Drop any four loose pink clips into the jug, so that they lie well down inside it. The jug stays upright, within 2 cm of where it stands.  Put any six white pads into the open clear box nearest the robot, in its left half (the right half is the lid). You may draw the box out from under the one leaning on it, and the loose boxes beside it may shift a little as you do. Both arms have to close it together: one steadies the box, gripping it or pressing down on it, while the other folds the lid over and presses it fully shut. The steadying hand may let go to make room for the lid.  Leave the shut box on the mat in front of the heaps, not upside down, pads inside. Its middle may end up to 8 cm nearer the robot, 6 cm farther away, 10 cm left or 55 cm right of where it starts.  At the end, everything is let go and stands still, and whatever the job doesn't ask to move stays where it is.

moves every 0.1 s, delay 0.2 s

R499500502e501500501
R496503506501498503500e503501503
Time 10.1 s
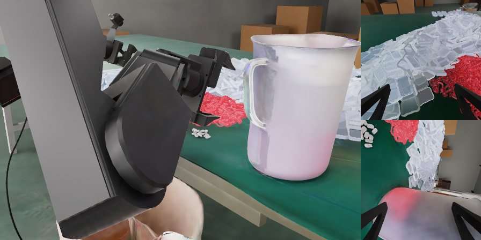C519 R522549433570536562529407523099e488534326 L465549530572538559563502422099e368560465

R491504515502496506500e507502508
R488503523504494508500e512503514
R484504530505492510500e515504519
R480507533504491512500e518504523
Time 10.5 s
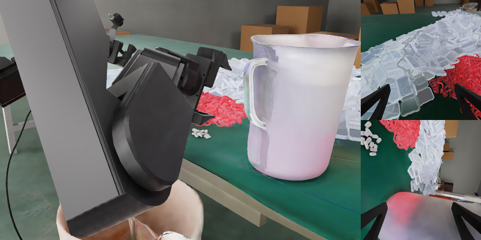C519 R519549438564539566534408521099e491534329 L465549530572538559563502422099e368560465

R476506538504490513500e521503528
R472505541504488514500e524501533
R468504542503487516500e526498536
R466503541501486516500e528495538
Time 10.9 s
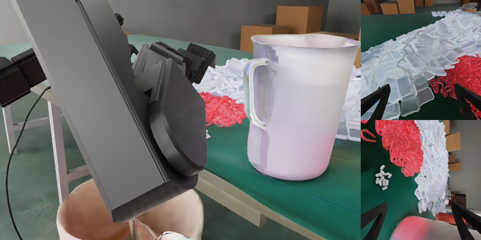C519 R508550453544544578549415521099e499535339 L465549530572538559563502422099e368560465

R464501540500486515500e529492542
R463501537498486515500e530487543
R462503532496485515500e530482544
R464503527494485514500e530478544
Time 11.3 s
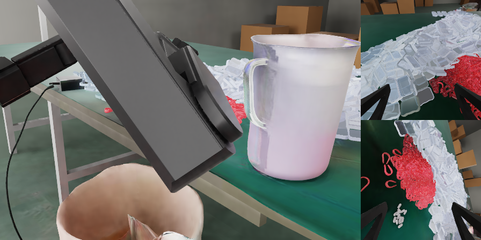C519 R491550468514551585563429532099e510531354 L465549530572538559563502422099e368560465

R468505522491486513500e528473544
R472506517489488511500e527469544
R478508513488490509500e525464543
R483509507486492507500e522460541
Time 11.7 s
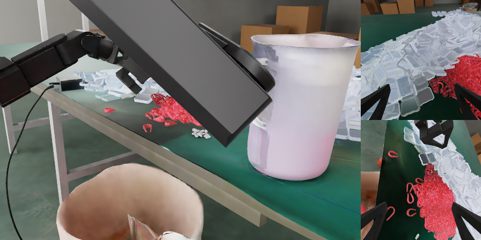C519 R476550477485561578568449553099e522521372 L465549530572538559563502422099e368560465

R491511503484494505500e519458538
R497510501484495504500e516456536
R506511500484498502500e513455533
R513511498484501500500e510454529
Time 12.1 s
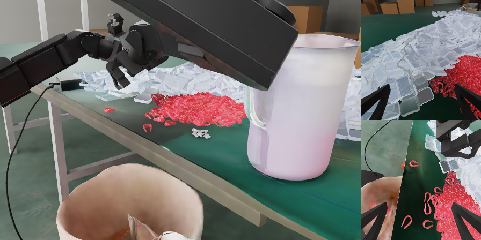C519 R468553478469573561567472569099e530504387 L465549530572538559563502422099e368560465

R517510496484503499500e507455526
R521508496485504498500e504457523
R524506497487505497500e502460519
R526504497489506497500e500463516
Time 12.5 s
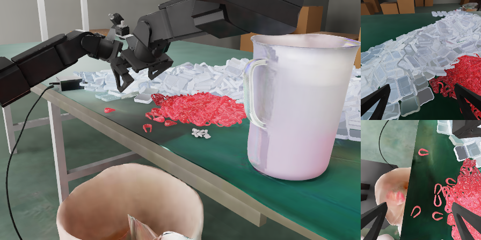C519 R472556475468585542569490572099e533487398 L465549530572538559563502422099e368560465

R525502497490506497500e499467513
R524501498492506497500e498472511
R520500500494506497500e498478508
R516501499495505497500e498484506
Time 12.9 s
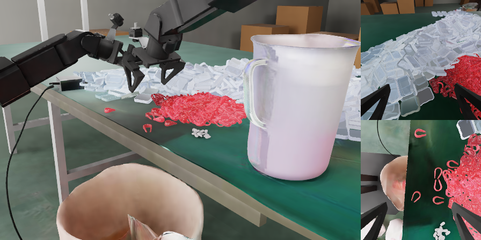C519 R481556473473591532574499567099e533474403 L465549530572538559563502422099e368560465

R510501500498503499500e499490504
R506501501e499495502
R505501502
R504500503
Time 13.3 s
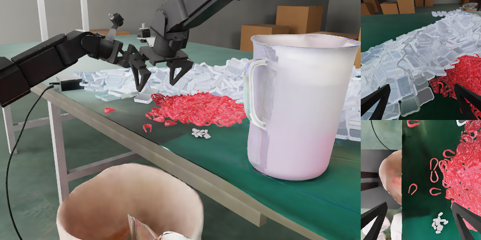C519 R484556472476593529577500564099e533469405 L465549530572538559563502422099e368560465

R504500503
R503500502
R503500502
R502500502
R503500502
R502500502
R502500502
R502500501
R502500501
R502500502
R502500501
R502500501
R502500501
R502500501
R502500501
R502500501
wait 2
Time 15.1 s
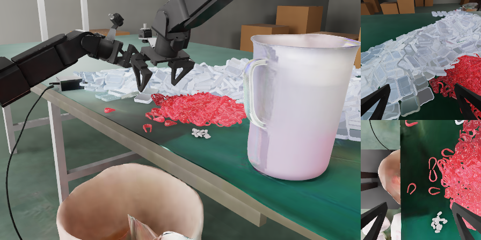C519 R485556472477593529577500563099e533468405 L465549530572538559563502422099e368560465

hold
hold
L493503503500507503460
L486506506500515507460
L475507517503515511460
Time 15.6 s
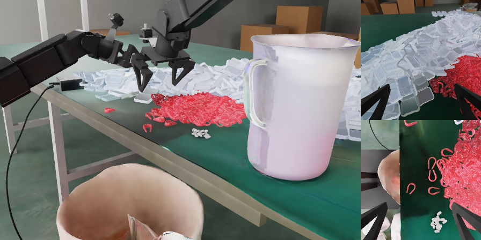C519 R485556472477593529577500563099e533468405 L467549528575538553558499419084e365559469

L473510518503514511460
L477513512501516510472
L477514513500516511488
L475514517501514511500
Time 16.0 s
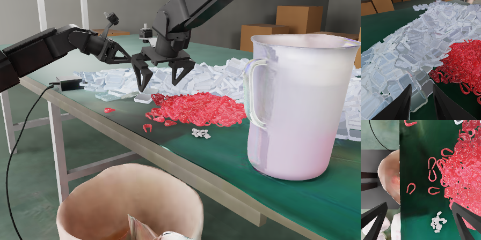C519 R485556472477593529577500563099e533468405 L460550531582546534534508406020e353551483

L477513516501514510500
L478512515500515510500
L478511516501515511500
L479509518502515510500
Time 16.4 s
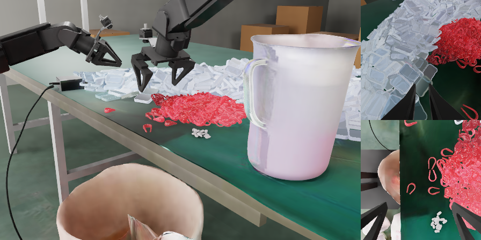C519 R485556472477593529577500563099e533468405 L451555534581557514509511401019e343540497

L481508515500516509500
L480510516500515510500
L480509517501515510500
L481508516500515509500
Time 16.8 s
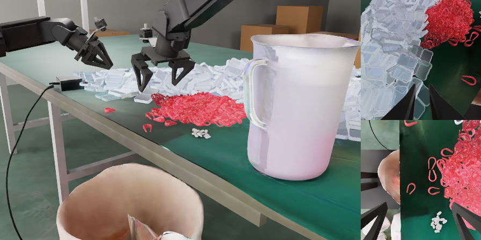C519 R485556472477593529577500563099e533468405 L442558538573568493479512403019e339526511

L481508516500515509500
L481509517500514509500
L480509518500514509500
L481508517500513509500
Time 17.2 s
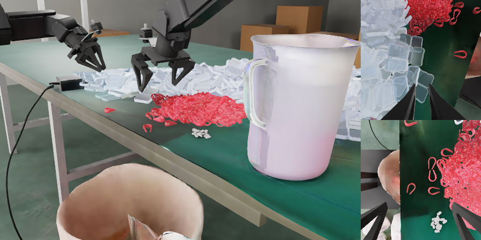C519 R485556472477593529577500563099e533468405 L436560541563574477456509411019e341518520

L485506516501510508500
L488504513501507506500
L494502508500503503500e503483511
L494503507500503503500e503481512
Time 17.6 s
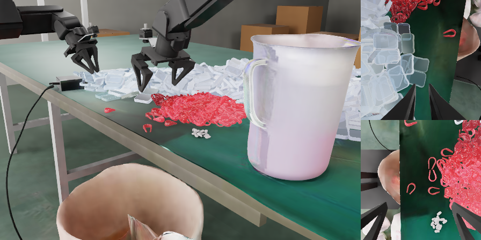C519 R485556472477593529577500563099e533468405 L430563544550580466440505420019e346512526

L488503507501506505500
L492501508501505503500
L495501507500505503500e507491508
L499500505499505502500e508490509
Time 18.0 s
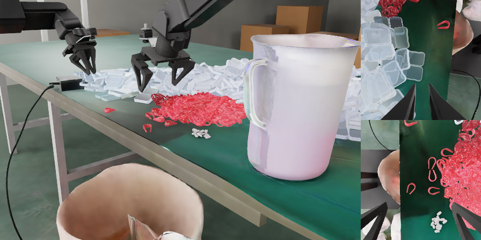C519 R485556472477593529577500563099e533468405 L426565546542583464433502426019e348509529

L496501505501505503500
L495500506
L500498504e499495502
L501498503e499494502
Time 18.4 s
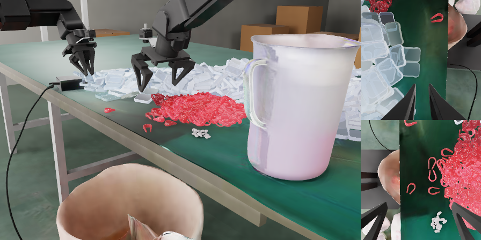C519 R485556472477593529577500563099e533468405 L425565546538584461429499430019e350507531

L498499503
L498498503
L498498503
L498498503
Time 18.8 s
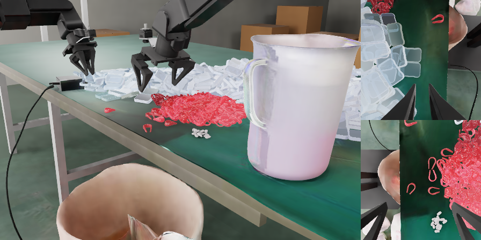C519 R485556472477593529577500563099e533468405 L426565546539583460429500430019e350507531

L498498503
L499498502
hold
hold
hold
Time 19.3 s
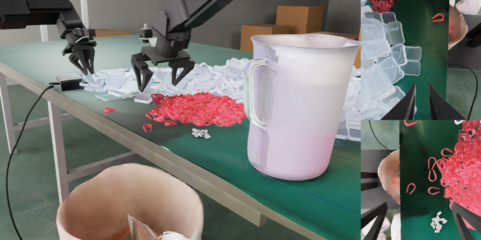C519 R485556472477593529577500563099e532468406 L425565547539583461429500430019e350506531

R492505499495506497460
R485510498490512495460
R472516494488510496460
R470521491488509497475e490529522
R476526490487510498490e490535518
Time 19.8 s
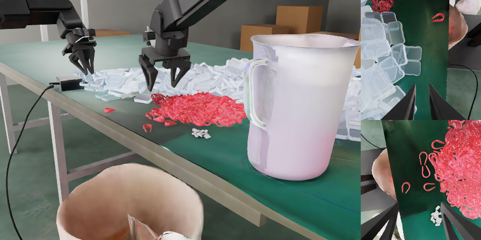C519 R485558474490597523588498548049e531471411 L425565547539583461429500430019e350506531

R479524494490511500500
R486513500494506499500
R493511501495506499500
R498513499494508498500
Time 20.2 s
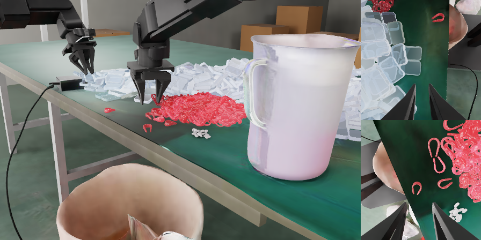C519 R479567471497600509593500536039e527479418 L425565547539584461429500430019e350506531

R495515498494507499500
R492512499495505499500e494520504
R495510498496503500500e497519500
R495510501
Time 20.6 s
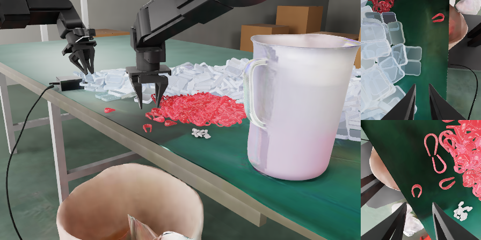C519 R479570471502600500596498526039e524482422 L425565547539583461429500430019e350506531

R498508501
R497509500
R495509499
R495506499
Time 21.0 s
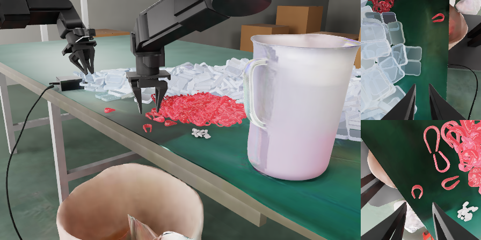C519 R479573471501600499597499525039e524485422 L425565547539583461429500430019e350506531

R496504499
R496504499
R497504499
R496504499
R497503499
R496503499
R496504499
R496503499
R496503499
R496503499
R496504499
R496504499
R497503499
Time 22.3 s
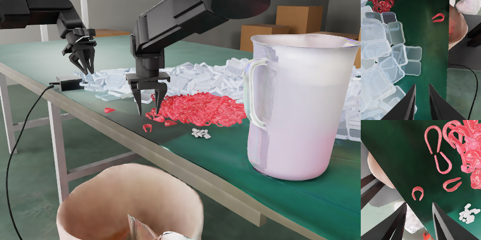C519 R479574471501600500597500525039e524486422 L425565547539583461429500430019e350506531

R498502500
R498502500
R498501500
R498501500
R498501500
R498501500
R498501500
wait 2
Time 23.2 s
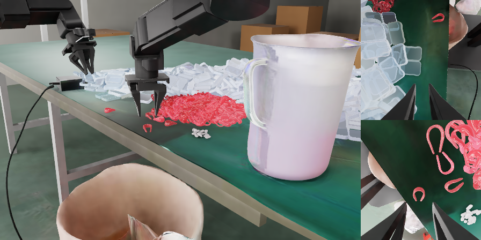C519 R478574471500600499597500525039e523487422 L425565547539583461429500430019e350506531

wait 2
R499506500
R499511500
R499509499
R501508499
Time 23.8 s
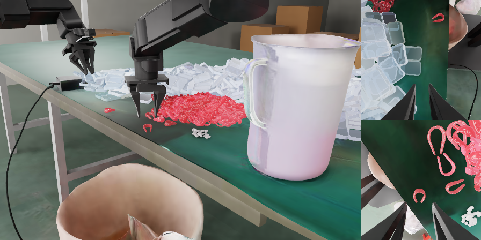C519 R478576471500600500597500525039e523488422 L425565547539583461429500430019e350506531

R502509499
R501510498e499512496
R500509496e499513495
R500508497
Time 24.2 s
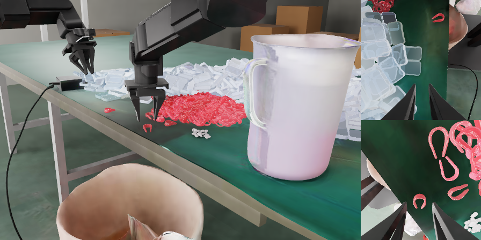C519 R478579472501600500597499526039e522491422 L425565547539583461429500430019e350506531

R503504500
R504504501
R503505499
R503504499
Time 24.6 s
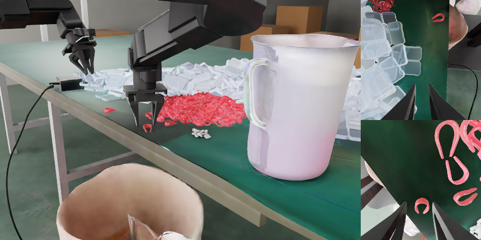C519 R477581471500600500597500526039e522494422 L425565547539583461429500430019e350506531

R503502499
R503500499
R502500499
R502500499
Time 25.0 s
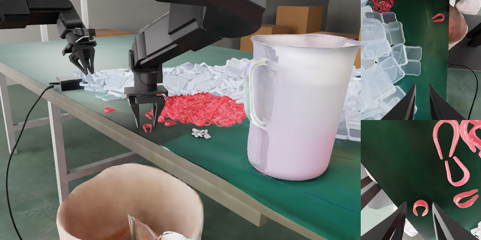C519 R478582471500600499597500525039e522494422 L425565547539583461429500430019e350506531

R501500499
R502500499
hold
R502500499
R502500499
R502500498
R502500499
hold
R501500499500501499476
R501500499500501499476
R500499499500500500488
R499499498500499500495
R499490498500500500495
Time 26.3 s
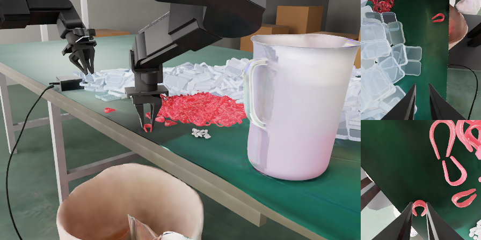C519 R478582471501600500597499524021e522494422 L425565547539583461429500430019e350506531

R499480498500500500495e506492494
R503460496501498501505
R513444496504498501500
R527438492505499501500
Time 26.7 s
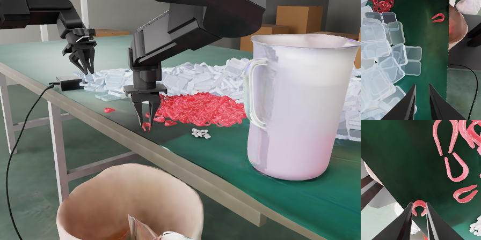C519 R477578470500600498597500525021e524491419 L425565547539583461429500430019e350506531

R529443486505499502500
R530447482504499502500
R530447482504498501500
R531445485505499500500e513453457
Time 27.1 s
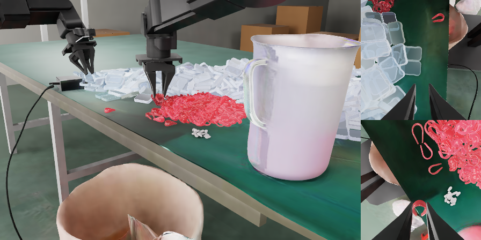C519 R489557465499600503597501526021e531477407 L425565547539583461429500430019e350506531

R530445484505499501500e509454456
R532446484505498500500
R531448483505500501500
R533451481505500501500
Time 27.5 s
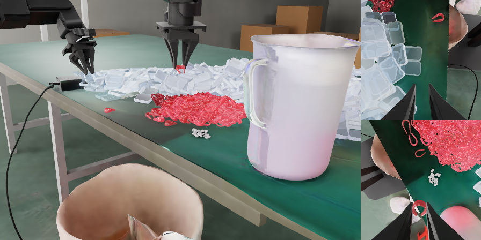C519 R503535459497600509596501529021e535461387 L425565547539583461429500430019e350506531

R536452480506499500500e496467451
R536463481505501500500e494472457
R537473482503503499500
R532482481502502501500
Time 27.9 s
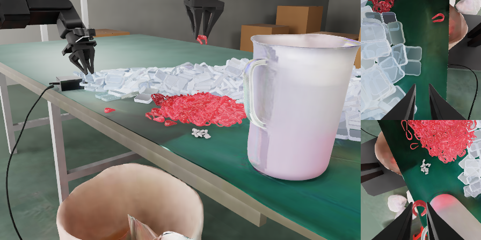C519 R514519452496599515595499533021e535453372 L425565547539583461429500430019e350506531

R522488486502502501500
R525487486502503500500
R527487483503501501500e493489477
R535485479504503501500e492488473
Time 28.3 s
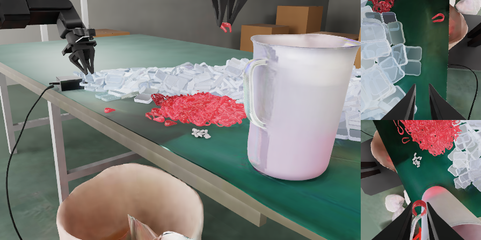C519 R523515445493598517594501535021e533449361 L425565547539583461429500430019e350506531

R529489482502504499500
R525494484502503500500
R525496481
R533495478502503501500
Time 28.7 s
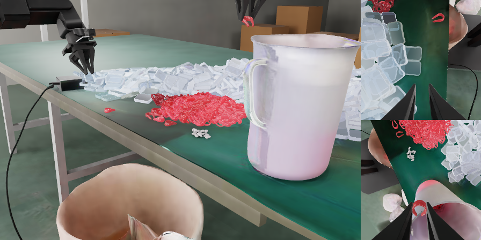C519 R532513439493598519594500535021e531448354 L425565547539583461429500430019e350506531

R528496482502504500500
R523497485502503500500
R518497487
R520498486
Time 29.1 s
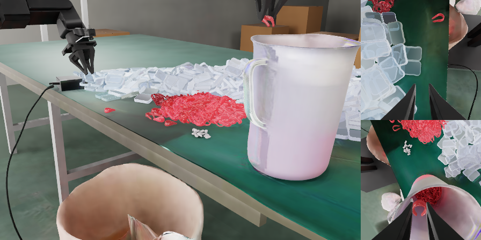C519 R541512433491597521594501535021e530449349 L425565547539583461429500430019e350506531

R517499488501503500500
R513499490
R511499491e497495495
R510498492501501500500e497494496
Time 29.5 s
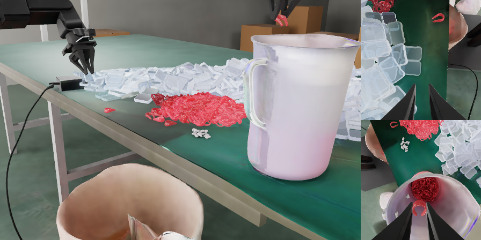C519 R546511429491597522594501534021e530449348 L425565547539583461429500430019e350506531

R510497492
R511495493
R510497492
R508497494
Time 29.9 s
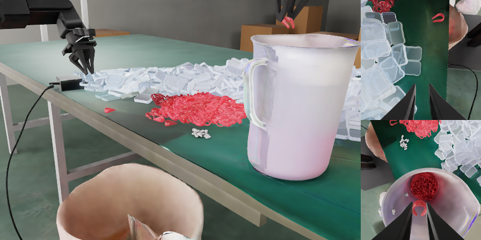C519 R549512427490597523594501535021e529448347 L425565547539583461429500430019e350506531

R505497496
R503497497
R503497497
R503497497
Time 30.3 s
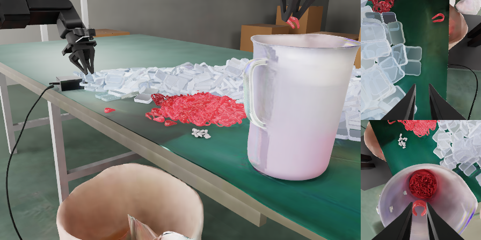C519 R550512426491597523594501534021e529448347 L425565547539583461429500430019e350506531

R503497497
R502497497
R502497497
R502497498
R501498499
R501498499
R501498498
R501498498
R501498498
R501498499
R501498499
R501498499
R501498499
R501498499
R501498499
R501498499
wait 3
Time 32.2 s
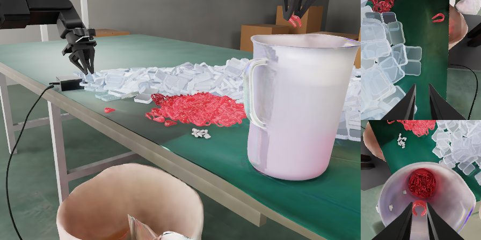C519 R550511426491597523594501533021e529448346 L425565547539583461429500430019e350506531

hold
R499500501501500500519
R498500501501500500519
R487501510501501500512
R475500520501502500500
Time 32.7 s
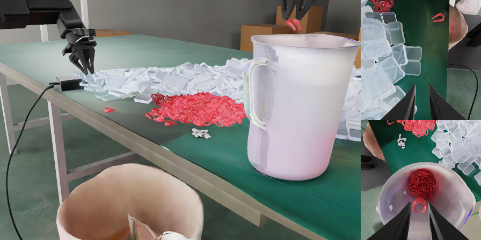C519 R551511426491597524595500533037e529448346 L425565547539583461429500430019e350506531

R461501525502499500500
R469499519501497500500
R469499520501496501500
R469498525502500500500
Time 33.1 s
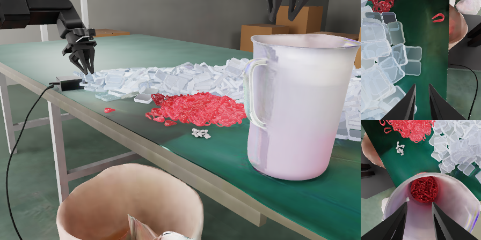C519 R543512432493596526596500526038e529448347 L425565547539583461429500430019e350506531

R460499528502498500500
R467498520502495501500
R468500519502497502500
R468503522502501501500
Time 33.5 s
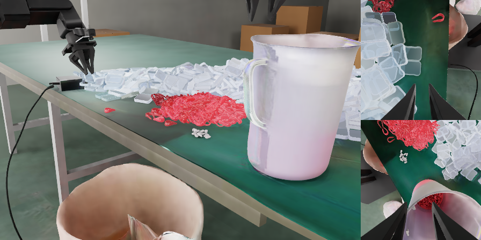C519 R535512439496596528597498524038e530447351 L425565547539583461429500430019e350506531

R457505526502498501500
R464504519501495502500
R466508515500496502500
R468512518501501502500
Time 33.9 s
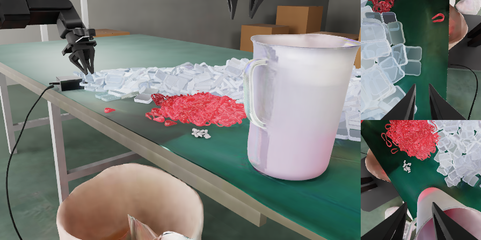C519 R527512447498595531598496520038e532446357 L425565547539583461429500430019e350506531

R457514523501499502500
R464510516500496502500
R466511513500496503500
R469514517502501502500
